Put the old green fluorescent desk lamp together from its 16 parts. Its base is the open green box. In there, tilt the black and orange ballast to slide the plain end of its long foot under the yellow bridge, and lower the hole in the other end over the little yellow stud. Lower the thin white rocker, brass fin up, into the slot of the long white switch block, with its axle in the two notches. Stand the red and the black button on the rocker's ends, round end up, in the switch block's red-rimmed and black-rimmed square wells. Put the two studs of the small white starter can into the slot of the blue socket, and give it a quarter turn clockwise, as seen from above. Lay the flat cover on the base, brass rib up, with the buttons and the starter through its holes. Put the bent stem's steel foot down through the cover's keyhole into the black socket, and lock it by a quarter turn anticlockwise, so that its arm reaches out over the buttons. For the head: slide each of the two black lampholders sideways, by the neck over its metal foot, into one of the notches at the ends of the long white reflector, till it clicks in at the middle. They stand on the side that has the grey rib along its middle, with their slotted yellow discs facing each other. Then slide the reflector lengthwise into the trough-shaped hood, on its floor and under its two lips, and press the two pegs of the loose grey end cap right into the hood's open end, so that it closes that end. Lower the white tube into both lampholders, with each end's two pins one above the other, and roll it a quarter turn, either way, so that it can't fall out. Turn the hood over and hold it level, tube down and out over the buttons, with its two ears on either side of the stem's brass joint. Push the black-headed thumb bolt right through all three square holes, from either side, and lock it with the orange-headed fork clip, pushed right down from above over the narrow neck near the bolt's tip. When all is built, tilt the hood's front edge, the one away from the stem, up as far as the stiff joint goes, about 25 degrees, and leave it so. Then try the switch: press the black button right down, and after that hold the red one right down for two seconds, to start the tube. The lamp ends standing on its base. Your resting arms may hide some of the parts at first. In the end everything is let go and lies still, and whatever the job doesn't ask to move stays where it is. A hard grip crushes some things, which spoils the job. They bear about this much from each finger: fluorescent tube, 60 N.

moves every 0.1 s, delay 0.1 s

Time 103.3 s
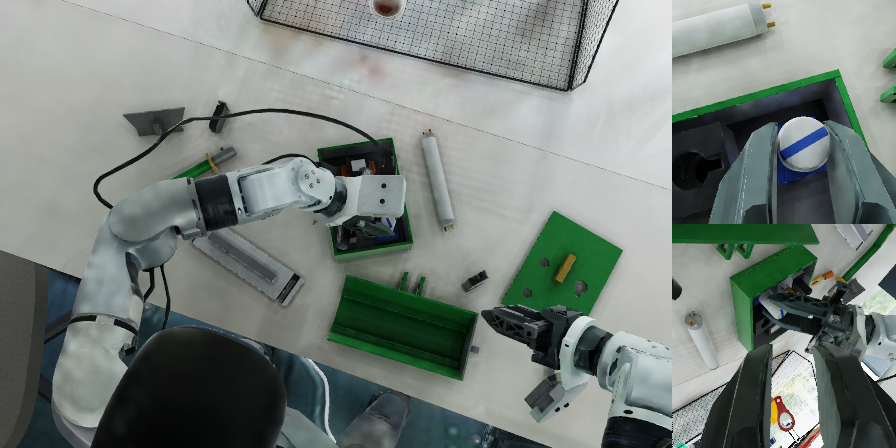C575 R545689276432562540428435477020e556643223 L521714309569571486481499402020e450669294

L499500499501519500490
L499500499501519500490
L499500500501513500490
L499500501501506500490
hold
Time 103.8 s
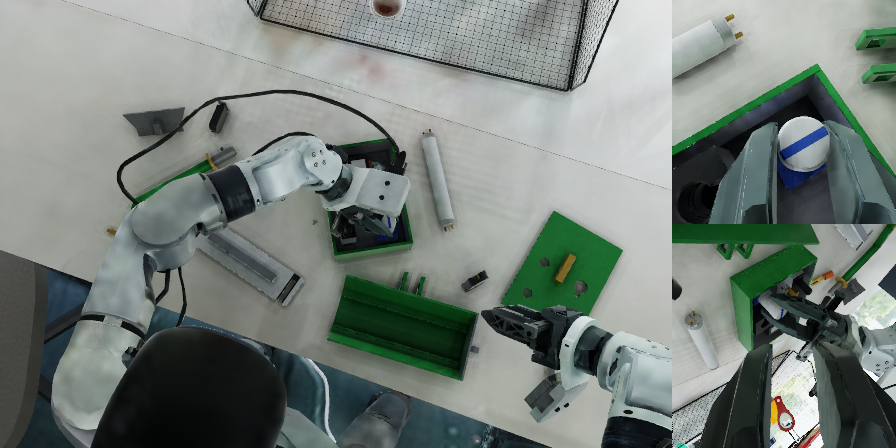C575 R545689276432562540428435477020e556643223 L521714308565571473463499407020e454668294

hold
hold
R501493500508497497509 L501500500501501499514
R501486501515494494509 L500500500501501499508
R502475503527492493506
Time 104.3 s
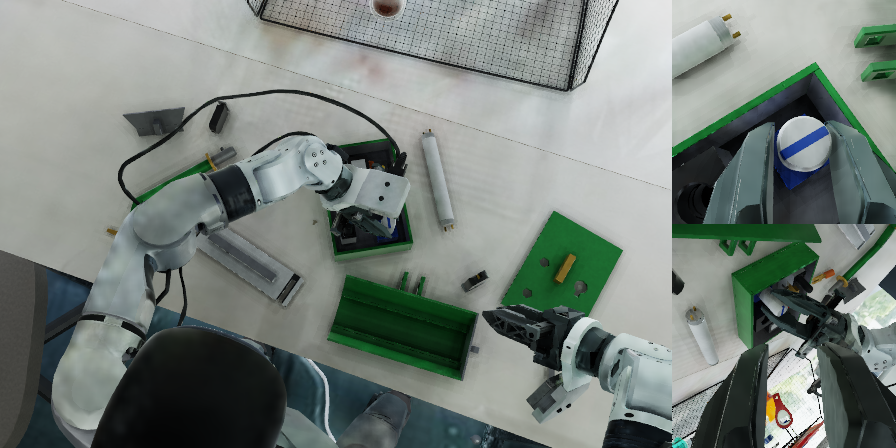C575 R546686276434561544425442468028e555641220 L521715308565571473462500408028e454668294

R502468506535492493500
R504466507540496496500 L500496501
R504467508542498499500 L500493500
R507469508542504505500 L500484500
R510472507541508508500 L502475499
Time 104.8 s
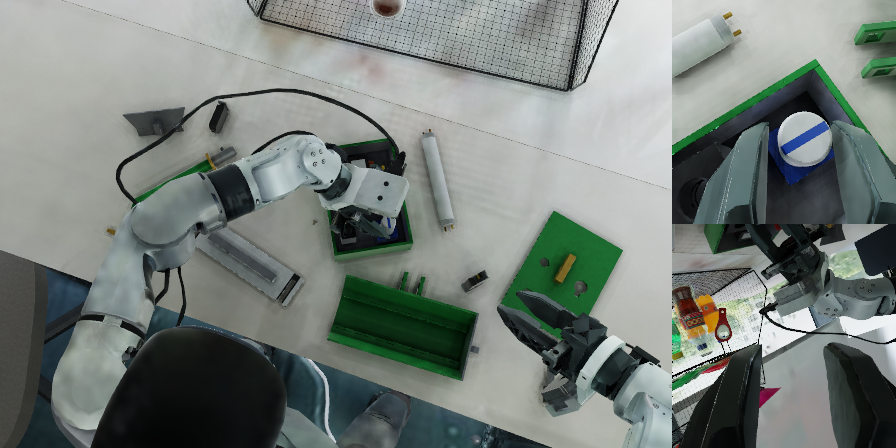C575 R548673279434529569425471441029e553640215 L520712309564572474462501408027e448667294

R514476506538513513500 L481465499492498491500
R515479506536515517500 L460460498483495483500
R518483505532518521500 L446464496479491473500
R519486504528519524500 L448468489480490467500
R520491503524520527500 L445472494488485466500
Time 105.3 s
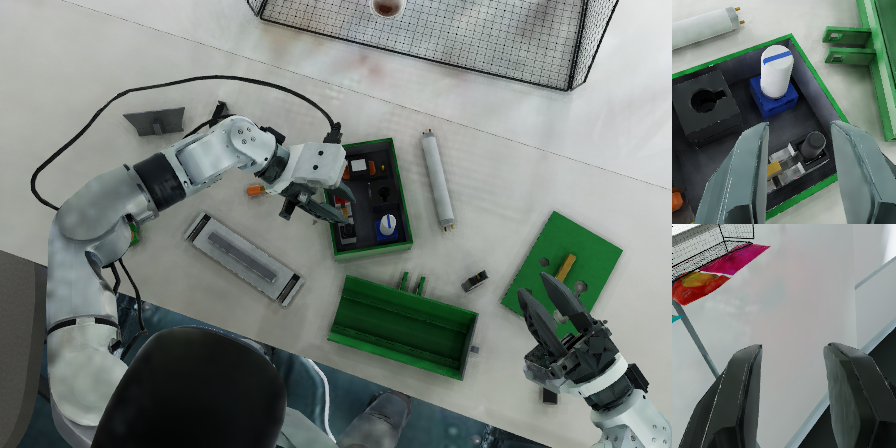C575 R553666282452472583420475445029e556648219 L497703310585545473477486404027e427668289

R519494503522520529500 L444472498495482466500
R519496503519520531500 L443477501503480472500e449506456
R518496504517519532500e501530501 L440480505509479477500
R517496504515518533500 L445483507514483484500
R516496506515516534500 L450487508515487489500
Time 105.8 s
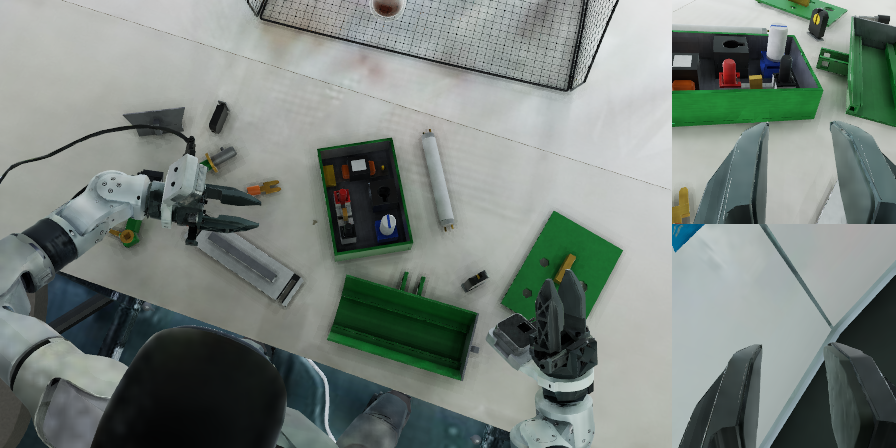C575 R560666284495441581423451459029e557660221 L471700310599517500502490400027e407671275

R515500505512515536500 L463495508511492494500
R514506504509513537500e494531498 L471501507508495498500
R514508504507512538500e492532496 L484500504504497499500
R512506504508511537500 L492500502
R510504505509509537500 L497499501
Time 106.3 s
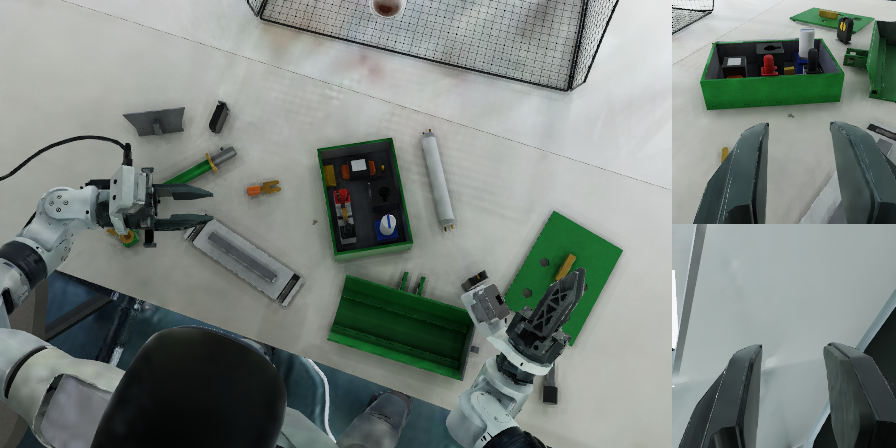C575 R567671286551446567457416466029e554674222 L461700311599512508508501400027e404672270

R511512504507508539500 L497499501
R511516504506507539500 L497499501
R510517504505506539500 L497499501
R510519504505504539500 L497500500
R509519505505503539500
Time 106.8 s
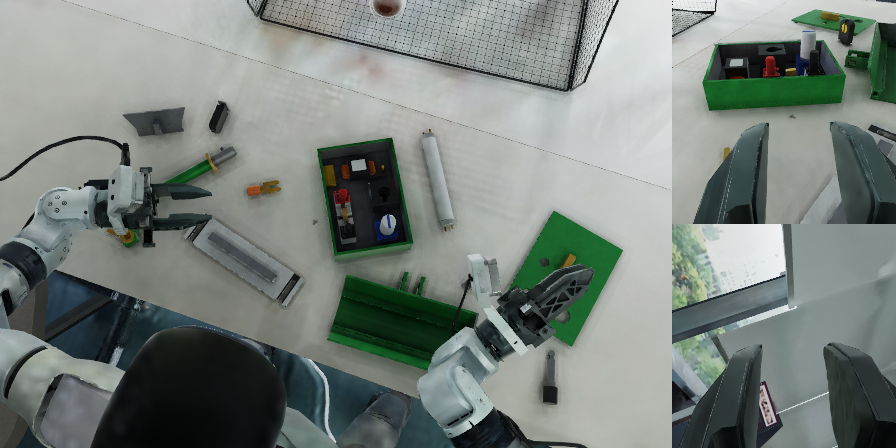C575 R572681288581485556508407463029e549684225 L460699311599511509509501400027e404671270

R508520505506503540500
R506522505506502540500
R506524505507501539500
R506525506507501539500
R505528506508501539500
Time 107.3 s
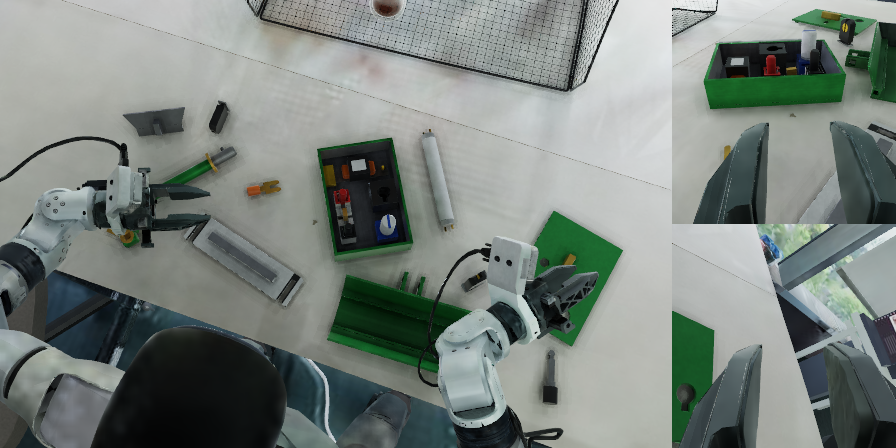C575 R575692290580528552554428457029e545689229 L460699311599511509509501400027e404671270

R504530506509500540500
R503532507510500539500
R502533508511500539500
R500531508510500536500e506495493
R500528508510500532500e507493492
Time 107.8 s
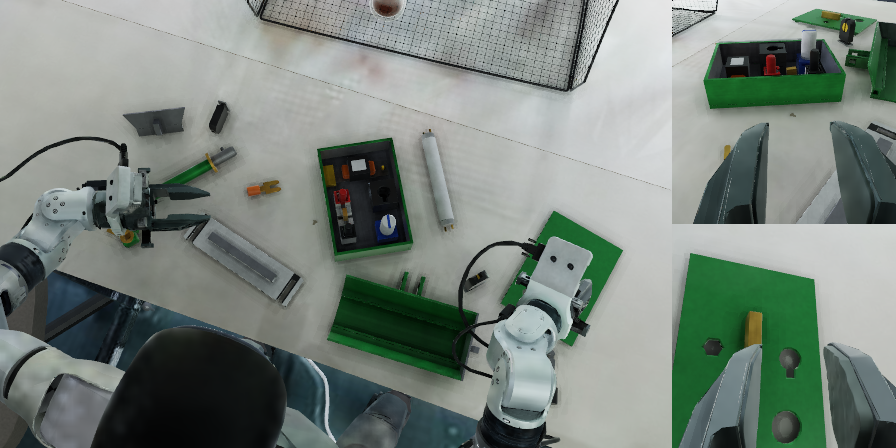C575 R578709291551566555583479448029e544690229 L460699311599511509509501400027e404671269

R498520508508499523500
R497514507507499517500
R498504505505499508500
R498499504503499503500
R498496504
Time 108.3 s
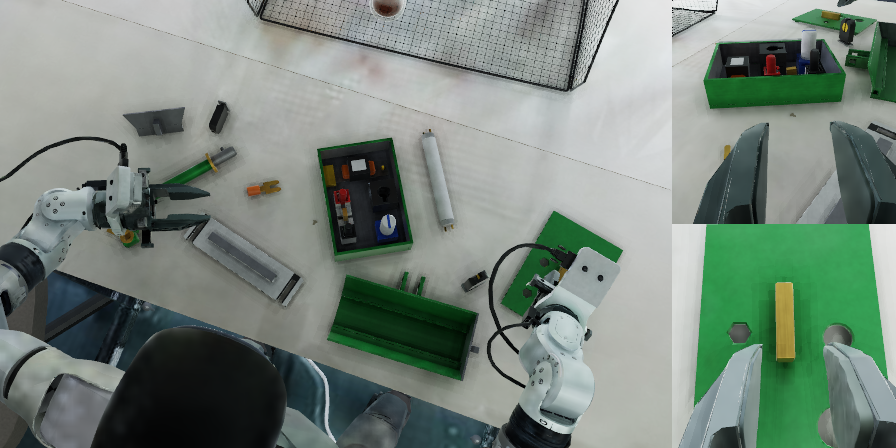C575 R578715292539571558584499446029e545688227 L460699311599511509509501400027e404671269

R497496504
R497495504
R497495504
R497495504
R498496503
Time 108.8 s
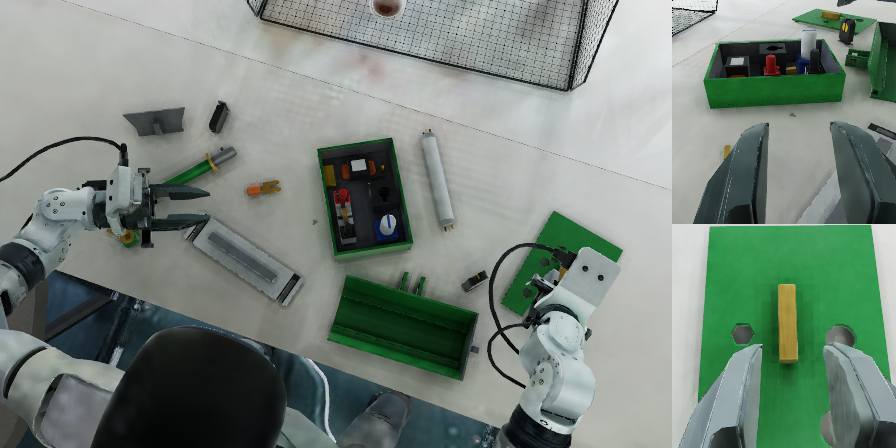C575 R577715292538571559584499446029e545688227 L460699311599511509509501400027e404671269

R499498502
hold
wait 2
R503506505
R506512509
R509515509
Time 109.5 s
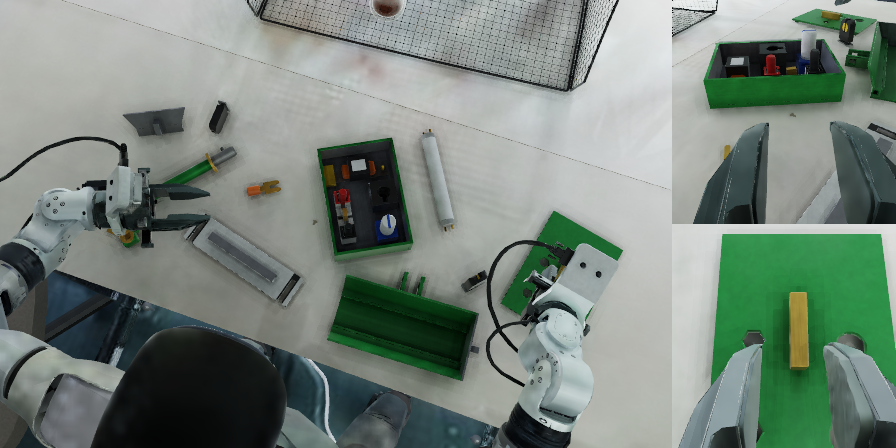C575 R577715295537570561585500448029e545688228 L460699311599511509509501400027e404671269

R509514507
R507511506
R507509504
R506508503
R505507503
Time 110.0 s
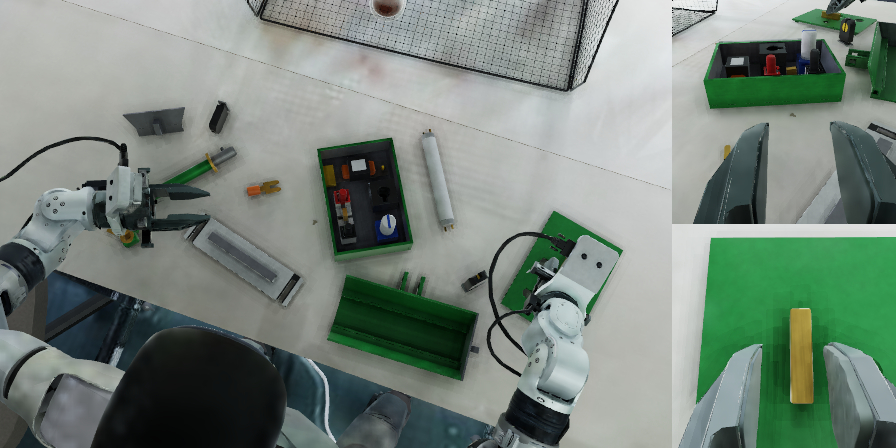C575 R580720298537571560585500447029e546688231 L460699311599511509509501400027e404671269

R505507504
R505507504
R504506502
R502504500
R501502500
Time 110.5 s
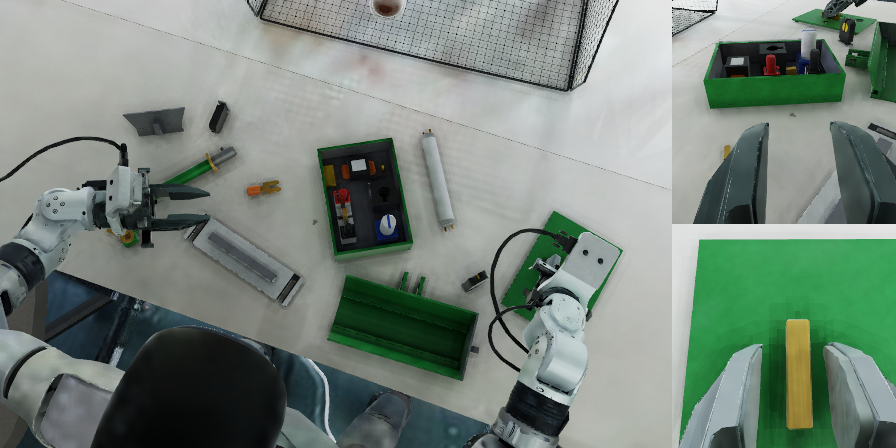C575 R581722299538570560585500447029e546687232 L460699311599511509509501400027e404671269

hold
hold
hold
hold
hold
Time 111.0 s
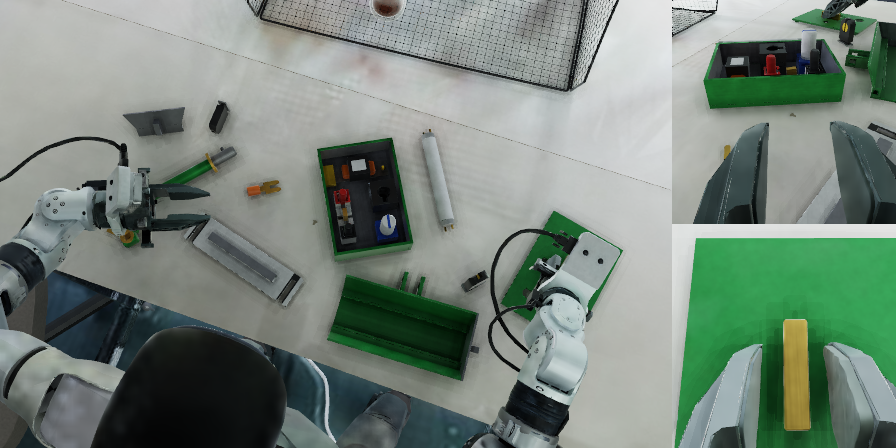C575 R581722299538571560585499447029e546687232 L460699311599511509509501400027e404671269

R500500500500500500471
R500500500500500500471
R500500500500500500485
R500500500500500500491
R500500500500500500491
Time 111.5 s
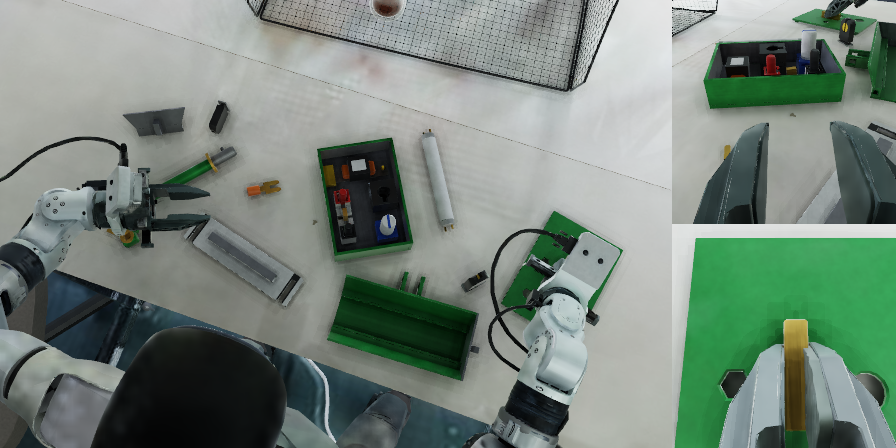C575 R581722299538571560585499447010e546687232 L460699311599511509509501400027e404671269

R500500500500500500491
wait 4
R500499500
R500497500
R500496500
R500494500
R500488500
R501481500
R486463507501491499491
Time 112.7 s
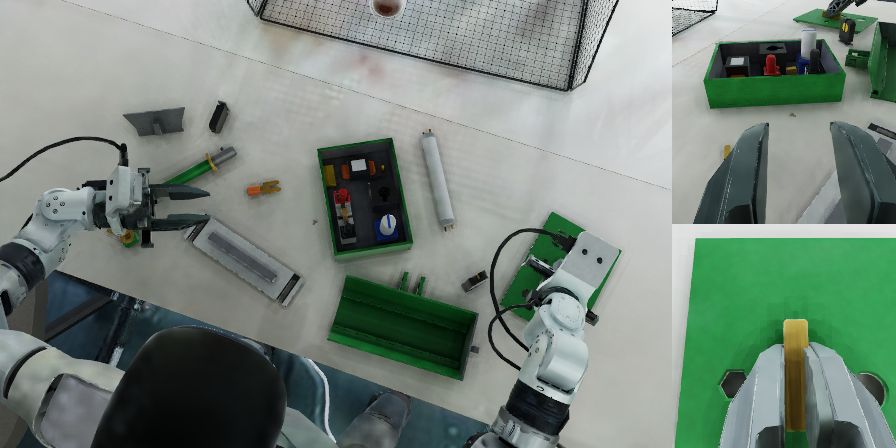C575 R580719299537572559586499448010e547686234 L460699311599511509509501400027e404671269

R472449512502482499491
R452451518501477500491
R442460520500477501491
R435472521500478501491
R435479520500479500491e493497526
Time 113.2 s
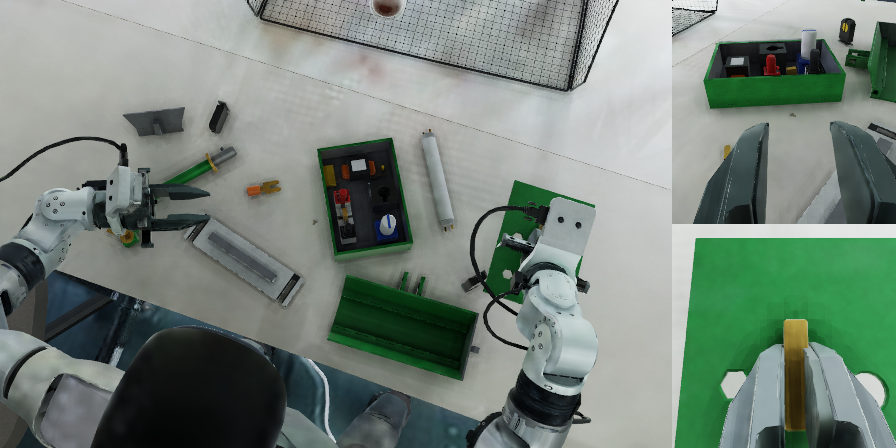C575 R558701308516570569597499478010e547682241 L460699311599511509509501400027e404671269

R434485521500480500491e491496526
R432488523499479500491
R427493524499478501491
R430495522498479500491
R431498522499483500491
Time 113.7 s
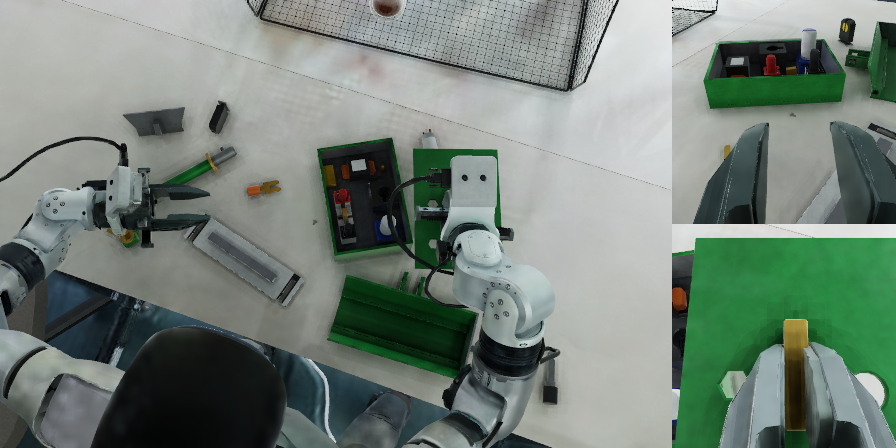C575 R531695317497570572600499506010e541681252 L460699311599511509509501400027e404671269

R432500523499487500491e479492527
R445514519499493500491e484498515
R458526515
R473529510
R487524507
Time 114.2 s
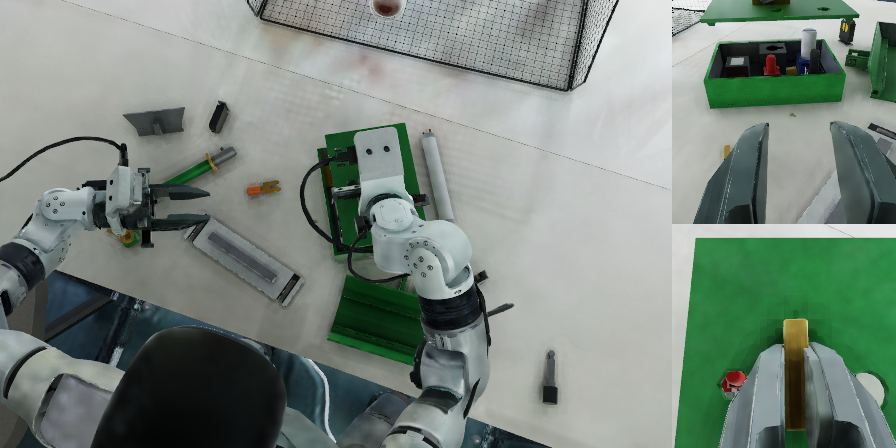C575 R508703325488571569598499517010e534681260 L460699311599511509509501400027e404671269

R497512504
R496504502
R497499501
R497499501
R497499501
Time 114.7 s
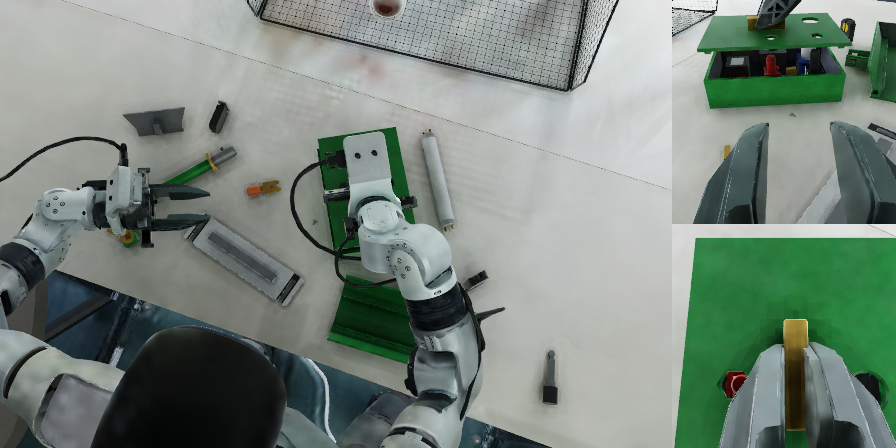C575 R508705325489571570599498517010e533682259 L460699311599511509509501400027e404671269

R498499501
R498499500
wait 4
R500501500
R500503500
R501505500
R501506500
R501504500
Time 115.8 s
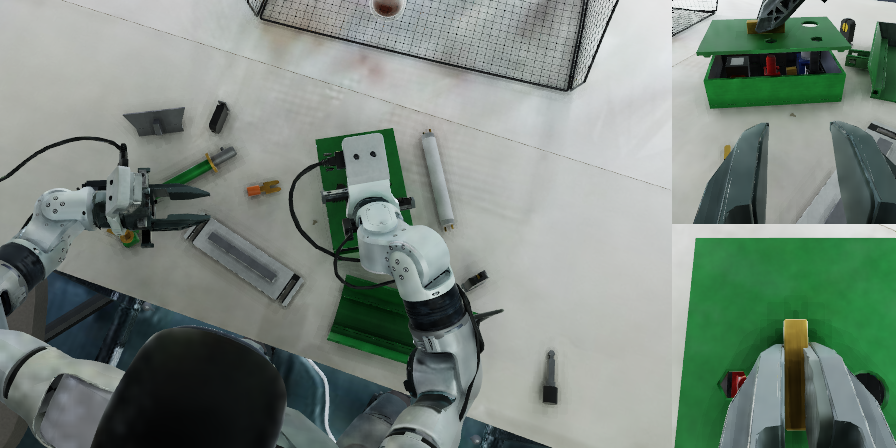C575 R507707325488571570599500517010e532683259 L460699311599511509509501400027e404671269

R502502500
hold
R502501500
R501502501
R501504501
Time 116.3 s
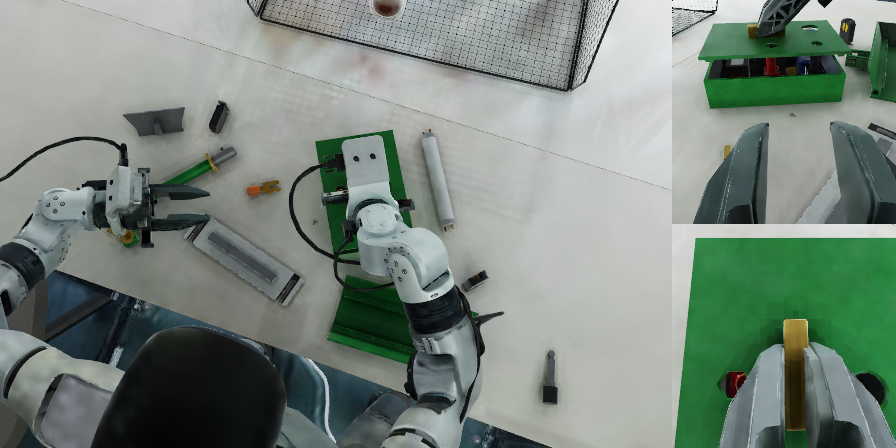C575 R507708325488570570599500517010e533683258 L460699311599511509509501400027e404671269

R502505500
R502505500
R502505500
R502505500
R503505500
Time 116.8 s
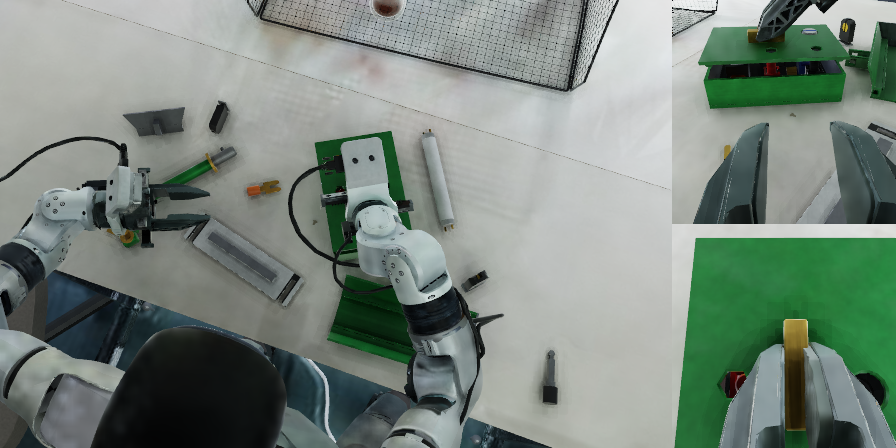C575 R507709325488570570598500517010e533684257 L460699311599511509509501400027e404671269

R503505500
R502506500
R502506500
R502505500
R502504499
